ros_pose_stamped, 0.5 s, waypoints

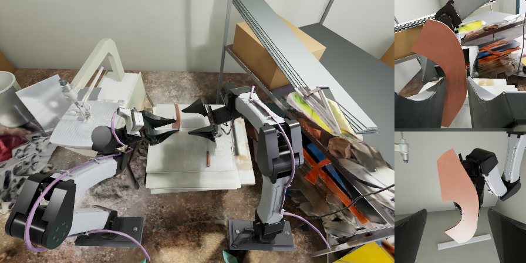R 316 2 216, -27 93 -24, -95 -29 -6, 86. L 276 47 252, 24 -94 24, -94 -28 -17, 29. Camera -91 -28 811, 53 0 -85, 2 -100 1
right_pose: {position: {x: 0.3162, y: 0.0015, z: 0.2157}, orientation: {x: -0.643, y: 0.452, z: 0.482, w: 0.387}}
right_gripper: {position: 0.0865}
left_pose: {position: {x: 0.2762, y: 0.0472, z: 0.2524}, orientation: {x: 0.450, y: -0.421, z: 0.662, w: 0.427}}
left_gripper: {position: 0.0294}

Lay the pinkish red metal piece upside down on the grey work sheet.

right_pose: {position: {x: 0.3160, y: 0.0018, z: 0.2158}, orientation: {x: -0.643, y: 0.452, z: 0.482, w: 0.387}}
right_gripper: {position: 0.0868}
left_pose: {position: {x: 0.2749, y: 0.0477, z: 0.2546}, orientation: {x: 0.449, y: -0.420, z: 0.663, w: 0.427}}
left_gripper: {position: 0.0000}
